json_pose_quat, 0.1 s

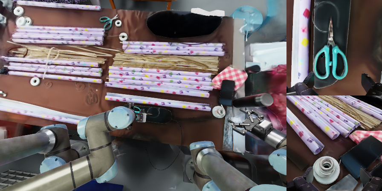R 358 -547 86, 52 47 -72, 74 -67 9, 88. L 289 47 110, 0 1 -100, -100 -4 0, 88. Camera 309 -55 820, 15 7 -99, 11 -99 -5
{"right": {"position": [0.358, -0.547, 0.086], "rotation": [0.112, -0.841, -0.389, -0.358], "gripper": 0.088}, "left": {"position": [0.289, 0.047, 0.110], "rotation": [0.003, -0.721, 0.693, 0.002], "gripper": 0.088}}

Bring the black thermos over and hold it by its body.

{"right": {"position": [0.358, -0.598, 0.109], "rotation": [0.093, -0.844, -0.215, -0.482]}, "left": {"rotation": [0.003, -0.721, 0.693, 0.001]}}
